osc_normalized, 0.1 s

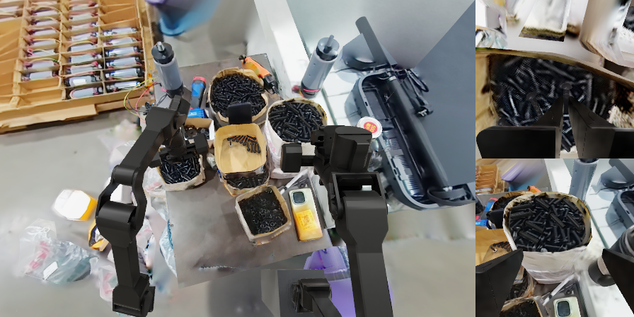R 347 -229 292, 77 0 -63, 0 -100 -1, 85. L 407 137 56, -3 0 -100, 29 -96 -1, 4. Camera 76 -38 858, 39 -1 -92, -1 -100 0

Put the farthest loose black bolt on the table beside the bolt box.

[0.000, 0.000, 0.000, 0.000, 0.000, 0.000, -0.98, 0.005, 0.003, 0.056, 0.000, 0.000, 0.000, 1.00]
